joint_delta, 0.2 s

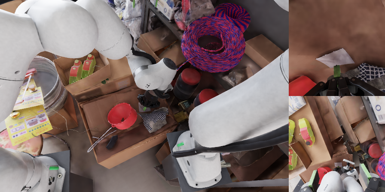R joints 5 -4 9 -121 -1 123 16, 538 -170 304, 10 -1 -99, 0 -100 1, 87. L joints -34 57 -26 -104 39 135 -56, 274 -159 -127, -9 24 -97, -46 -87 -18, 0. Camera -106 -7 718, 47 -17 -87, -19 -98 9

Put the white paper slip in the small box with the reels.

R500500500500500500500501 L499505503501502505499500
